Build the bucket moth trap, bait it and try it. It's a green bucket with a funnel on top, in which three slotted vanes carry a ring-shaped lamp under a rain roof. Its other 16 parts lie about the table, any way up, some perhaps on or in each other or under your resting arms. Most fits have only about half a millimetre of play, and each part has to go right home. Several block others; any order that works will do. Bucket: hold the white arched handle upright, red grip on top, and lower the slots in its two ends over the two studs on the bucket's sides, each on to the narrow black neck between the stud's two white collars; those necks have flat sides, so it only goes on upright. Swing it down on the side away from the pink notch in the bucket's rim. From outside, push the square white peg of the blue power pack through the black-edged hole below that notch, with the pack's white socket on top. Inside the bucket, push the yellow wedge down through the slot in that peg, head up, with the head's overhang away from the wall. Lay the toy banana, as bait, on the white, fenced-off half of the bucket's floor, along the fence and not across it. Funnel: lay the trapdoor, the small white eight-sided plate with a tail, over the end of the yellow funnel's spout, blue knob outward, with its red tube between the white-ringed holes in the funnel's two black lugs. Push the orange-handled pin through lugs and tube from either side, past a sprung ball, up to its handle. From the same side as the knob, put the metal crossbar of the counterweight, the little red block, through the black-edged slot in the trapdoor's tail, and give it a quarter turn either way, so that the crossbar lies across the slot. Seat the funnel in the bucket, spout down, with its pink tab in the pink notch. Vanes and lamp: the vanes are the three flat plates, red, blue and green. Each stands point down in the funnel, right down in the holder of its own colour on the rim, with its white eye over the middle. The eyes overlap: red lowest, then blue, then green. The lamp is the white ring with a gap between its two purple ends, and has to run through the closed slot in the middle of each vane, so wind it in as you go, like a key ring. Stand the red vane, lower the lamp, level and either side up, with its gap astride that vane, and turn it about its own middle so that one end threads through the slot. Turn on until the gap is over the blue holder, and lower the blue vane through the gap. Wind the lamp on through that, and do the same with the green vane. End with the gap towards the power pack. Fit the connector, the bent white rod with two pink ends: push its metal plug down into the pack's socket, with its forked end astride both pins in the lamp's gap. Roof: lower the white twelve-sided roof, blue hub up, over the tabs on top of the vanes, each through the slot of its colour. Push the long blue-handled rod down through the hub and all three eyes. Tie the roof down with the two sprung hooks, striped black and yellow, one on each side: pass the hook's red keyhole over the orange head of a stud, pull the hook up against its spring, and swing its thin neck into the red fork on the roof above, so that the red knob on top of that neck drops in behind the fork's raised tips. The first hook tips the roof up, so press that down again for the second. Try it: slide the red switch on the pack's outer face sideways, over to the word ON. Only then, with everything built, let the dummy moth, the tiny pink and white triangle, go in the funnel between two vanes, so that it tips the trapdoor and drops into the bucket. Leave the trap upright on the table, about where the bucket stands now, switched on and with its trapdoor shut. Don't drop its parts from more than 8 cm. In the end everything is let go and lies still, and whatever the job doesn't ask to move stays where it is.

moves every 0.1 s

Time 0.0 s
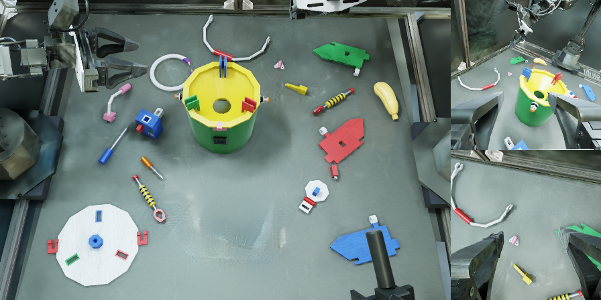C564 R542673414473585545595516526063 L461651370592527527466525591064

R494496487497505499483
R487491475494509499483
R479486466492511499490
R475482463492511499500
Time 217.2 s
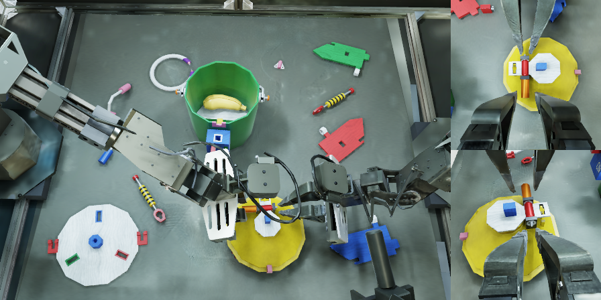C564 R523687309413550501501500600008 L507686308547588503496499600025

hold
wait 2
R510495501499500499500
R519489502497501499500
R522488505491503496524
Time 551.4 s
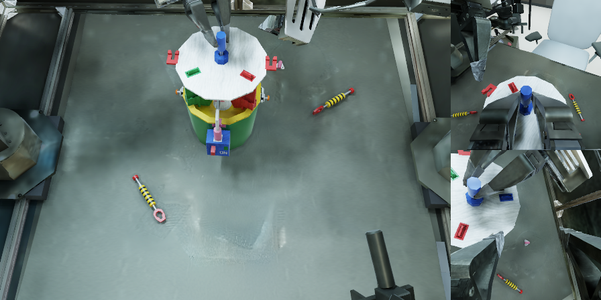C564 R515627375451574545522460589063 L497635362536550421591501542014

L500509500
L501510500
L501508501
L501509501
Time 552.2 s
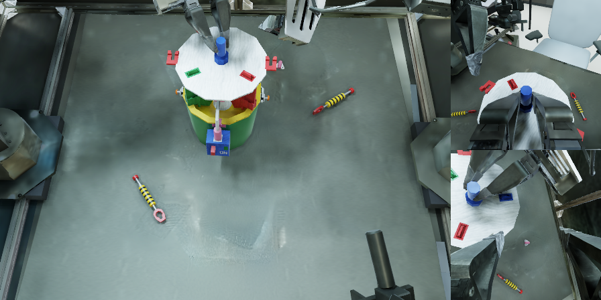C564 R515627375451574545522460589063 L497639362537550422591500542014

L501506500
L501505501
L501505501
L501504501
L501504501
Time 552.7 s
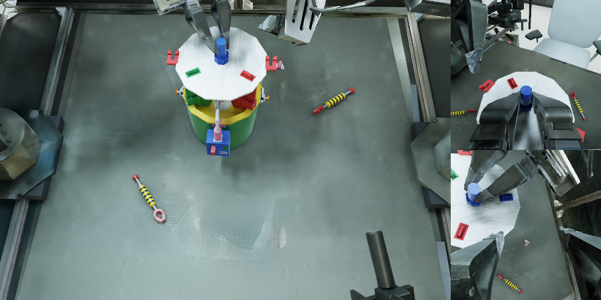C564 R515627375451574545522460589063 L497639362537550421590501543014

L501502500
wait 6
L500502500500500500516
L500502501500500500516
L500501500500500501512
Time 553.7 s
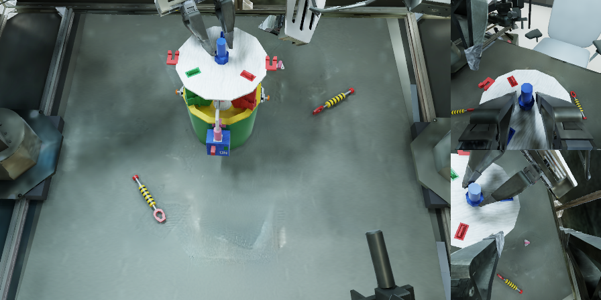C564 R515627375451574545522460589063 L497641362536550421591501542028

L500497499
L500496499
L500496500
L500497500
L500496499
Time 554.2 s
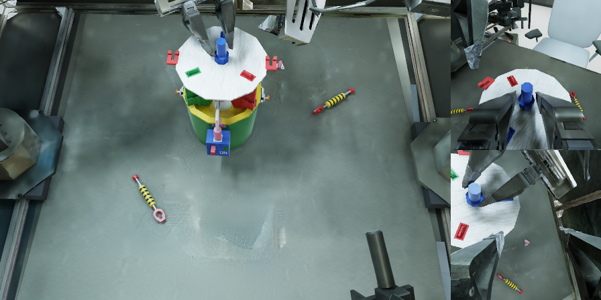C564 R515627375451574545522460589063 L497641362536550421590502543028

L500496500
L501496500
L501498499
L500497500
L500498500
L500498500
L500498500
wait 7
L494493511
L488485522500500499500
L486488525
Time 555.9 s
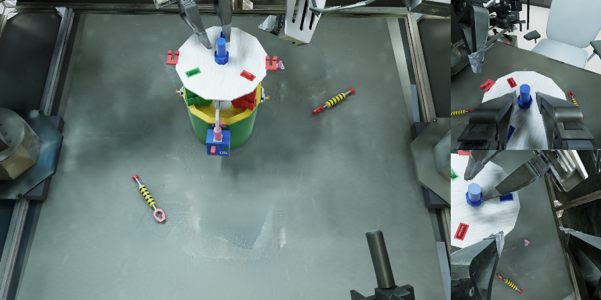C564 R515627375451574545522460589063 L495637365535550421591501541028

L488494525499499498500
L489503511499498498506
L490509501498498498506
L481511488498497499500
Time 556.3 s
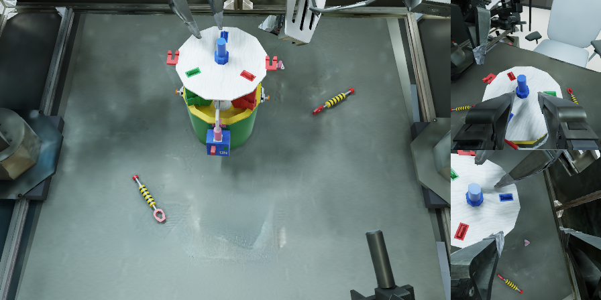C564 R515627375451574545522460589063 L492636368538548421590498543033

L472508481498496500500
L468507477498495500500
L466509477498495500500
L466512477498495501500
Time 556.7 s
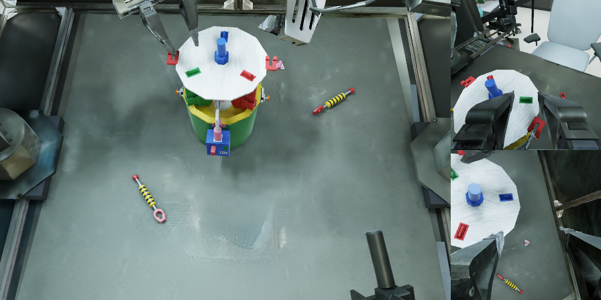C564 R515627375451574545522460589063 L481637359542547423588497547034

L466514477498495502500
L476511485498497502500
L477516484498497501500
L475522482498496502500
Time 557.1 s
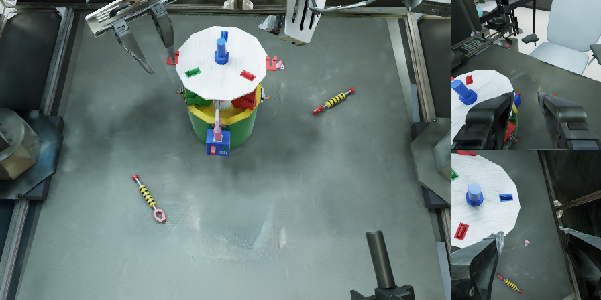C564 R515627375451574545522460589063 L473639353545547424587497549034

L471526479498496502500
L479521485498497502500
L482527488497497502500
L483535488497496502500
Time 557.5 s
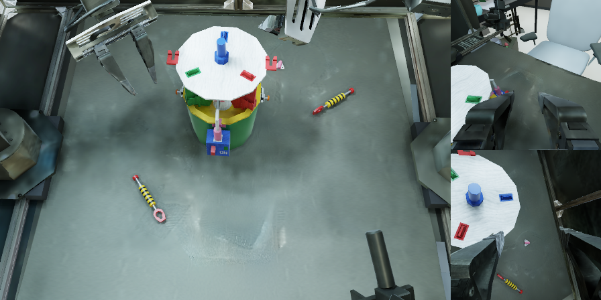C564 R515627375451574545522460589063 L465645346548546425585495552034

L481541486496496502500
L485533490496497502500
R509500500498499501500 L488535492497497502500
R516500500496498501500 L489541493497498502500
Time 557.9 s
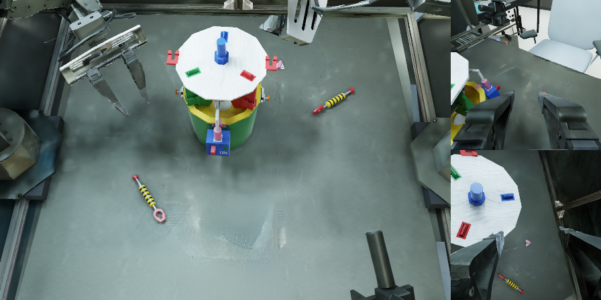C564 R516627375449574543521462590063 L460655342551545427584494554034

R522502500494497501500 L489548492497497503500
R517505502495498500500 L490538494496497504500
R522506501494498501500 L491539495496498504500
R528507500492497501500 L490544494496499504500
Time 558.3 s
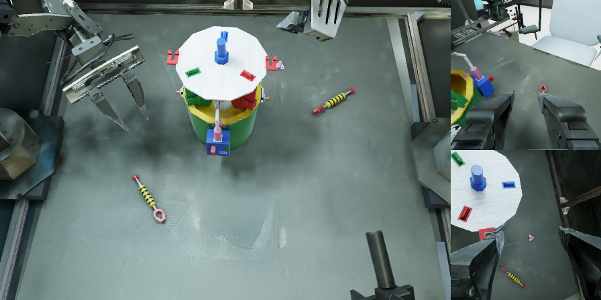C564 R523626374446576537518468593063 L459666341552545428583493556034

R534507500490496502500 L489550493497498505500
R526507501492497501500 L490539494497498505500
R526508499492497501500 L487538491497499506500
R529509497491496501500 L484542488497500506500
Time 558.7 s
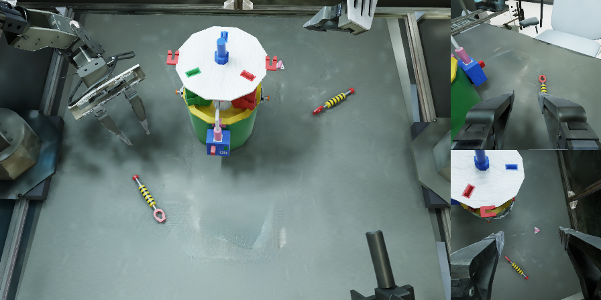C564 R533627374442577528514476596063 L457678340553546429582493557034

R533509498489496502500 L482547485497500506500
R525509500491498501500 L485536486497500506500
R525510499490497500500 L485532484497501506500
R526511496490496500500 L484530480497502506500
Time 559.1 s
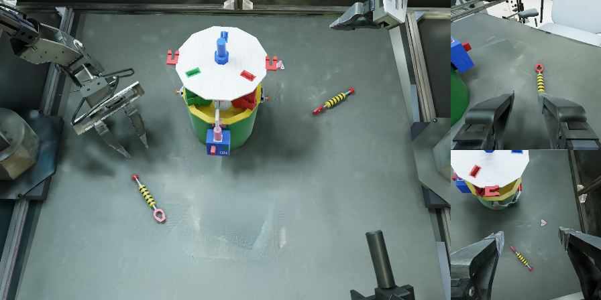C564 R544627374439577518509484598063 L455689338553548430582494557034

R528510498489497501500 L484529480497502506500
R523510498490498501500 L485525482497501506500
R513509497492498500500 L487518485497501505500
R510509497494498499500 L489514484497501505500
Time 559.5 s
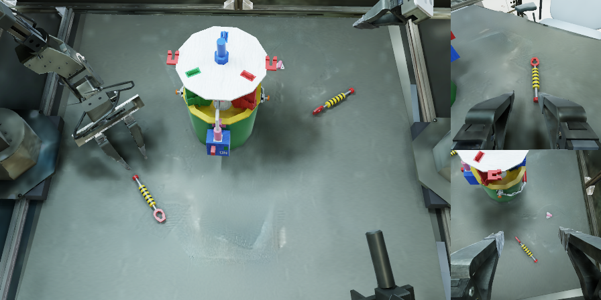C564 R551628374436576511507491599063 L454695335552550430582495557034

R509509497494498499500 L491513483496502505500
R510508498494498500500 L492512484497502504500
R509508499494498500500 L491512484497502504500
R508508499494499500500 L491511486497501504500
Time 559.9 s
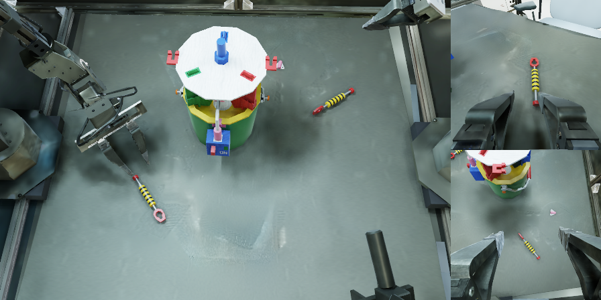C564 R555628373436576508505494600063 L455696333551550430582495557034

R507508499494499499500 L491511486497501505500
R507508498494499499500 L490511485496502505500
R505508498495498499500 L489510486497502504500
R503508499496499499500 L489508489497501504500
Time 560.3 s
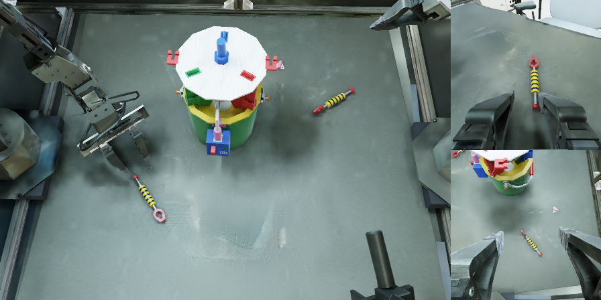C564 R557628373435576505504497600063 L456698331551550430582496557034

R500508499496499499500 L488507490497501504500
R499507499497499499500 L487507491497502504500
R499507499497499499500 L487508491497502504500
R499507499497500499500 L487508490497502504500
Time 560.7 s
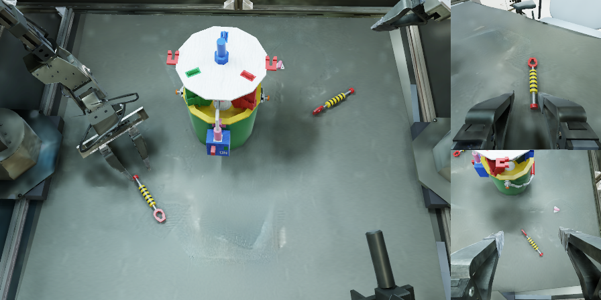C564 R558628372435576504503498600063 L455699330550550430582497557034

R499507500497500499500 L490505493497501503500
R499504500 L494502496
R499502500 L497501498
L498501498
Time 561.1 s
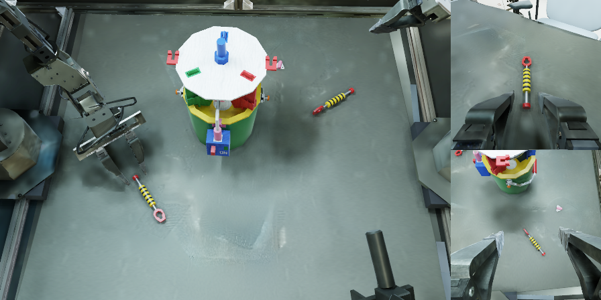C564 R557630373436577502503500600063 L453699329549550428583500556034

hold
hold
hold
L503503496
L506505492
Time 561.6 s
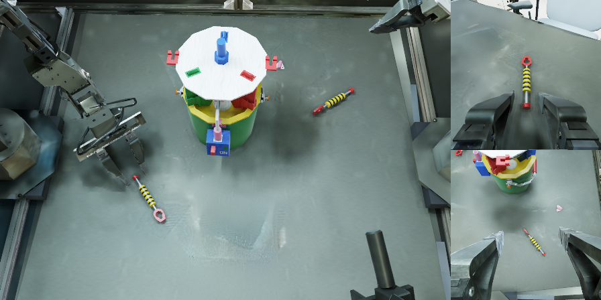C564 R557630373436577502503500600063 L453700328549549428583500556034

L507507490
L504505493
L504504495
L505504496
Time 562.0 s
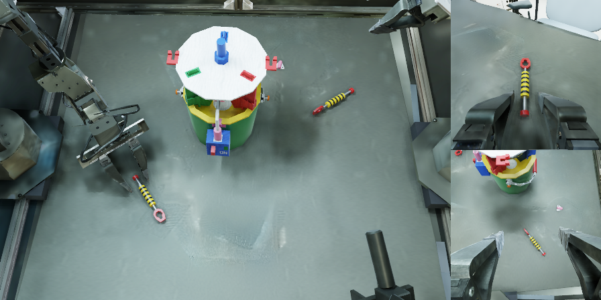C564 R557630373436577502503500600063 L454701326549549428583500556034

L505505494
L506505494
L506504495
L506503497
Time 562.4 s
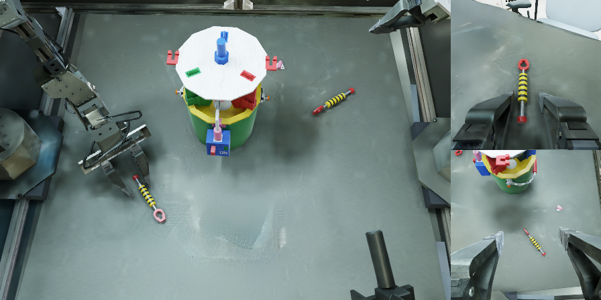C564 R557630373436577502503500600063 L455703323548549428583501556034

L505502499
L504501501
L503501501
L504501501
L504501502
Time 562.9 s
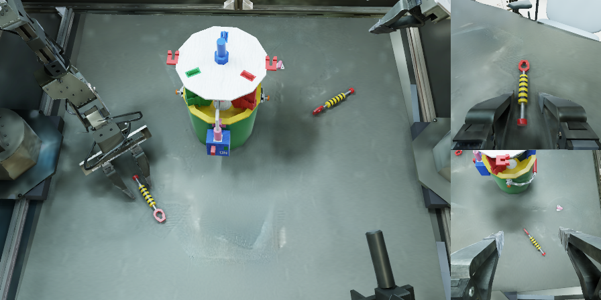C564 R557630373436577502503500600063 L456703322549549428583501556034

L503501501
L502501501
L502501501
L502501501
L502501502
L502501502
L502501502
L501501502
L501501502
L501501502
L501501502
L501501502501500500466
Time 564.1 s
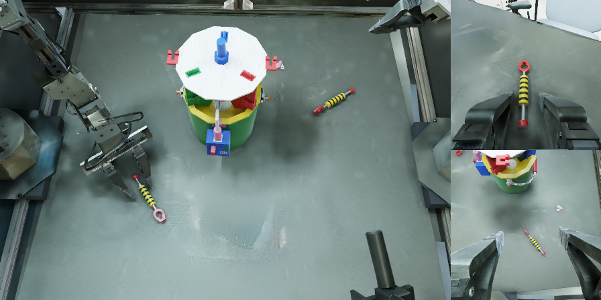C564 R557630373436577502503500600063 L456703322548549427583501556027

L501501502501500501466
L502501503501500500479
L502501503501499500488
L502501503501499500488
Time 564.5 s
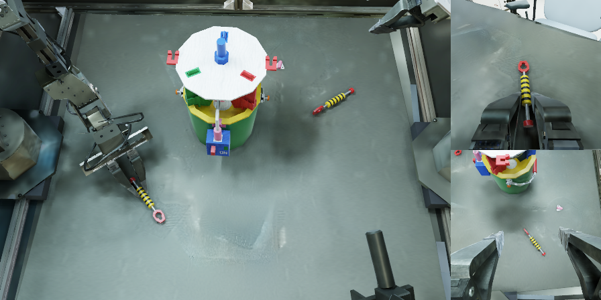C564 R557630373436577502503500600063 L456703322547549427584501555012

L502501503501499500488
L502501503
L502501503
L502501503
L502501504
L502501503
L503501504
L502501504
L502501503
L502501503
L502501503
L502501503
L503501504
L502501503
L503501504
L501501503
L502501504
R494500494507497501468 L502501503
R487500488515494502468 L502501503
R482499481520491504481 L501501503
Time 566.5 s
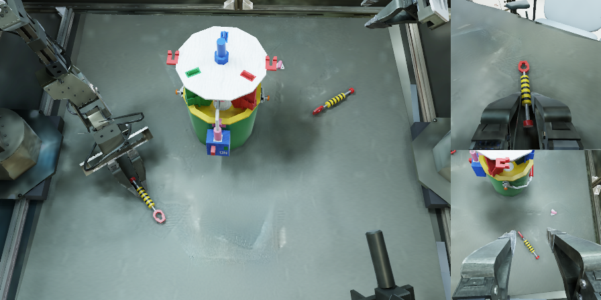C564 R555629371435575508500489599033 L456703322547549427584501555012

R480498480520490505500 L502501503
R481498481520490506500 L502501503
R481498482519490507500 L502501503
R480498480518489509500 L502501504
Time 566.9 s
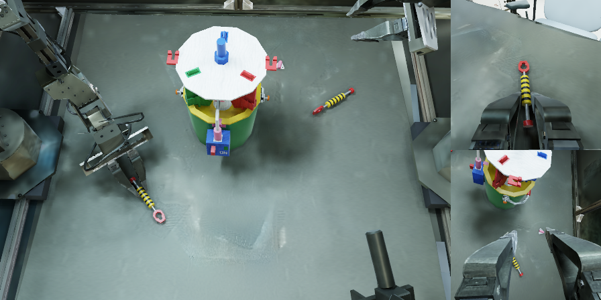C564 R548628364427567517489464593032 L456703322547549427584501555012

R480497481518489510500 L501501503
R480497481518489511500 L502501503
R479497480517489511500 L501501503
R478497480516489512500 L502488503
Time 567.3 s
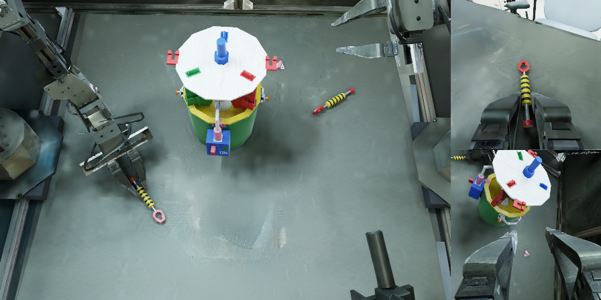C564 R541627358417553520484444581032 L456703322547550427584501555012

R478496479516489512500 L503475503
R480497480514489511500 L508463501501500495490
R482497480513489510500 L511458499501502491490
R484498483510491508500 L513460498501503490490
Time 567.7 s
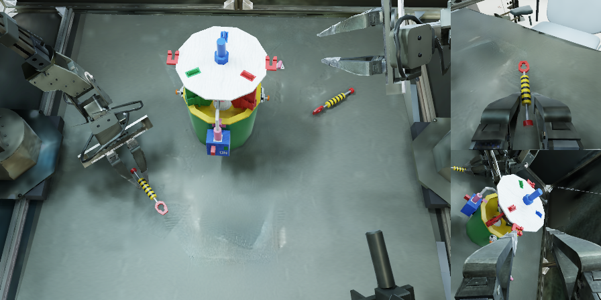C564 R534625352409538517483429568032 L458692323550549428583496555012

R484500483509491508500 L515459497501504489490
R484499481509491508500 L517459497502505488490
R484501481509491508500 L518457497502505487490
R483500480509489508500 L519457497502505486490
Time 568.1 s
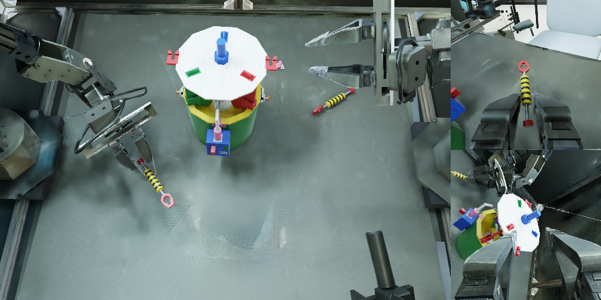C564 R529624346404527511484420558032 L464680322553544427585483551012

R483500480510489508500 L519456496502505485490
R483500480509489507500 L519458496501504486490
R483499478509488507500 L520457497501504486490
R482499477508487507500 L520457497501504485490
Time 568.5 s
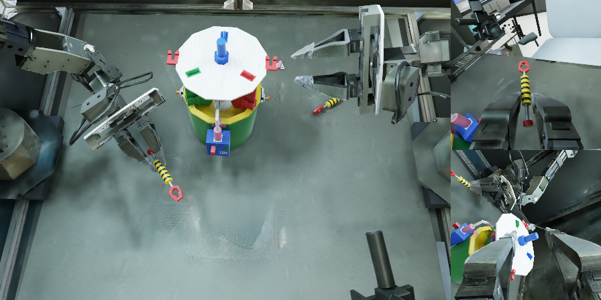C564 R523623341402517501485413546032 L470667321555537425583468545012

R483500478507487507500 L520457497502504485490
R484499478506487507500 L520456497502505485490
R484499480507487506500 L521455497502505485490
R484498482506487506500 L520456497501504485490
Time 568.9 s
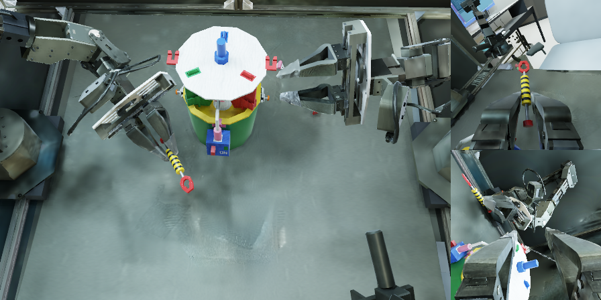C564 R518623334401511488485408537032 L476656321557531424580455541012

R483495482505486506500 L520456496501504485490
R482493482504486506500 L520456496502505485490
R484492483504486506500 L520455497502505485490
R483491483504486506500 L519457497501504485490
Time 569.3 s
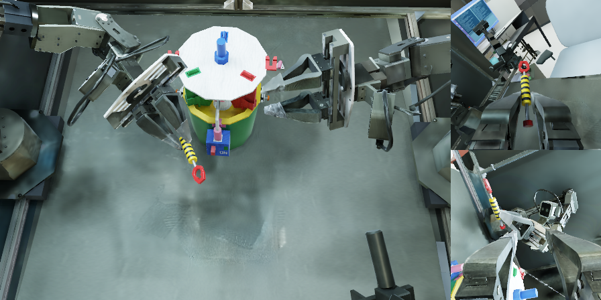C564 R511623327405507470485405527032 L484642320557524421572439534012

R484492483503487505500 L518460497501504486490
R485492485503488504500 L516463498500504488490
R488492488502490503500 L513469498500503490490
R488493490501493502500 L511473498500502492490
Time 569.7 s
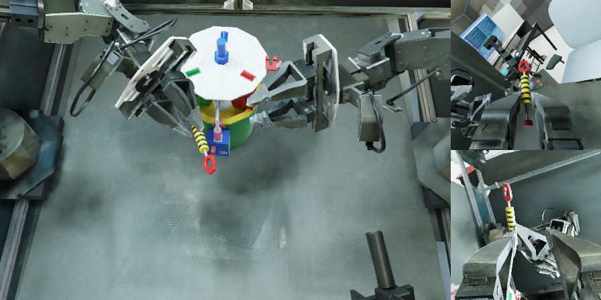C564 R506623322409505458484404521032 L489632319557518420565430530012

R488494490500495502500 L509477498500502493490
R489495491500496502500 L507479498500502494490
R491494491500497502500 L506483498499502495490
R492493491500497502500 L505483498499502496490
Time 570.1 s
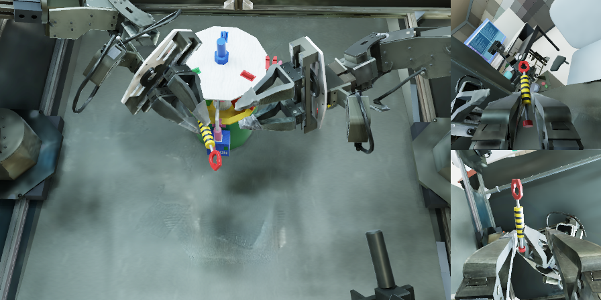C564 R503623321411505455484403520032 L491628319556516419561426528012

R493493490500497502500 L505484499499501496490
R494494489500497501500 L504484498499501496490
R493493490500497502500 L505485498499501496490
R496493492499497502500 L503486498499501496490
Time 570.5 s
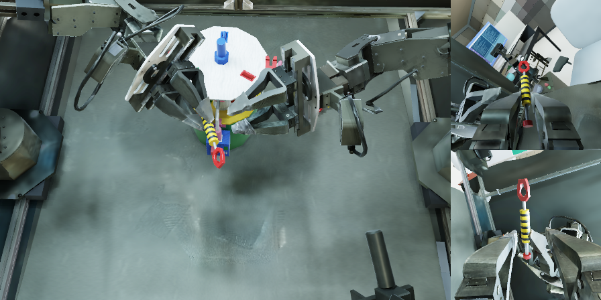C564 R500623319412505453484403519032 L492626318556514418559424527012

R498494493 L502489499
R500494495 L501490499
R500492496 L501491499
R500494496 L501492499
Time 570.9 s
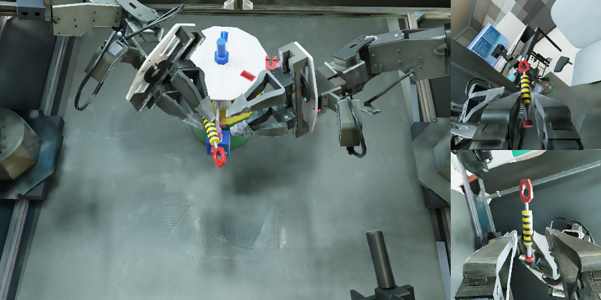C564 R500623319412505453484403520032 L492625318556514418559424527012

R500493496 L501492499
R500494496 L500493499
R501496498 L499495499
R501498499 L500497500
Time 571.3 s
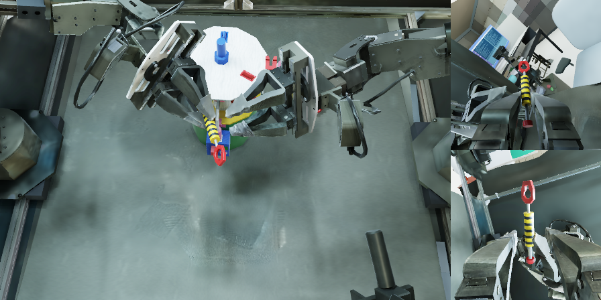C564 R500622318412504452485403520032 L493623318556512418558423528012

R500498500 L499498499
R500498500
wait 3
R495501496499499499500
R491502493498498499500
R491503493
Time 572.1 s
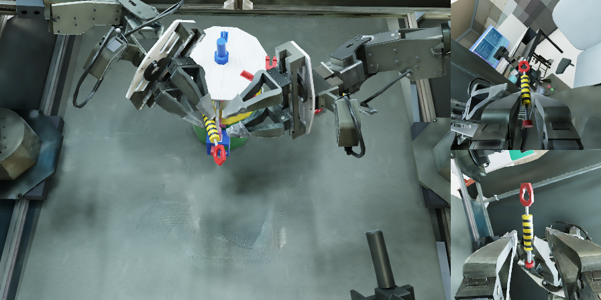C564 R498621317413503451485403521032 L492623318556512418558423528012

R491504495
R491504495
R491504495
R491503496
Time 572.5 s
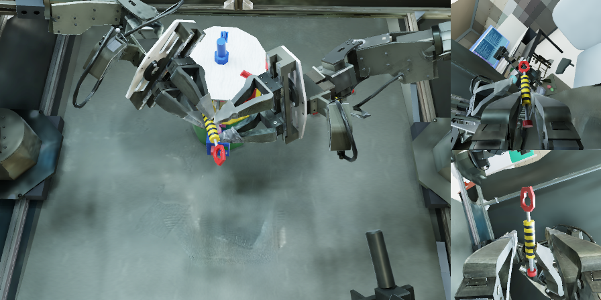C564 R496621315413503450484404522032 L492623318556512418558423528012

R493503497
R493504497
R493504497
R495503497
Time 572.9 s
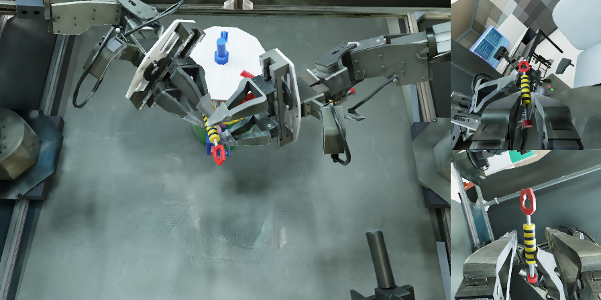C564 R494622314413503450484404522032 L492623318556512418558423528012

R496504499
R498503500
R498502500
R499503500
R499504500
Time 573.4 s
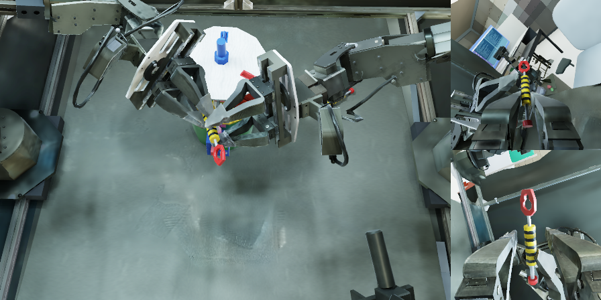C564 R493622314413503450484404522032 L492623318556512418558423528012

R499503500
R499502500
hold
hold
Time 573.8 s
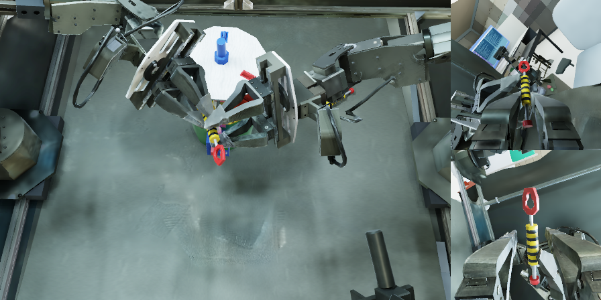C564 R493622314413503450484404522032 L492623318556512418558423528012

hold
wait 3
R501500499500500500468
R500500500500500500468
R500500499500500500482
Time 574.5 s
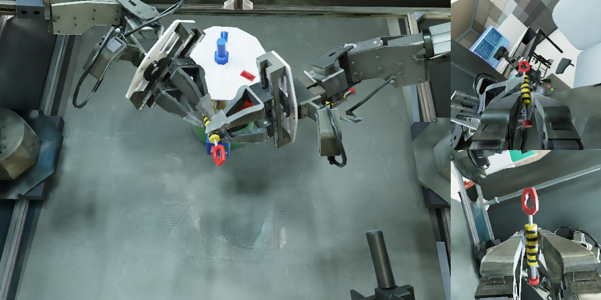C564 R493622314413503450484404521012 L492623318556512418558423528012

R501500500500500500489
R501500500500500500489
R500500500500500500489
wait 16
L500500500500500500514
L500501500500500501514
L500500500500500500510
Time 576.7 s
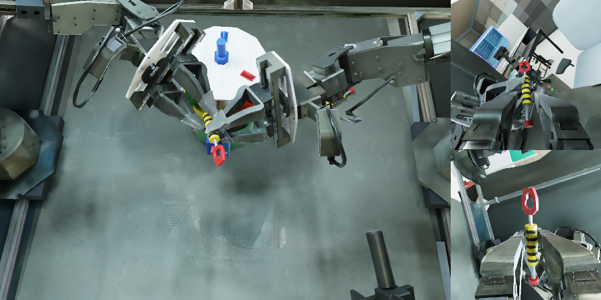C564 R493622314413503450484404521012 L492623318556512418558423528024

hold
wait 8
R509507507506504497490
R518514515512508495490
R525516521516510495490 L492499510
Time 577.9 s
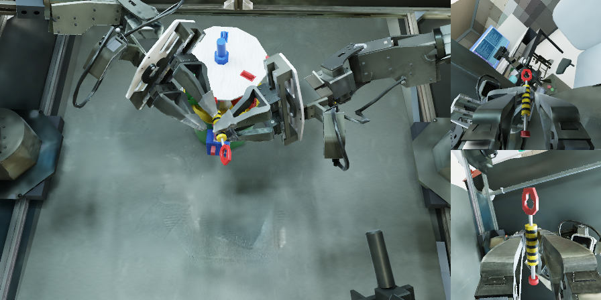C564 R496626317411511456481403514012 L492623318555512418558423528024

R527519524517511495490 L484497520500500501500
R527520526518512495490 L478495525498494506500
R527520526518512495490 L476496524496489510500
R528522526519511494490 L477497514495486512500
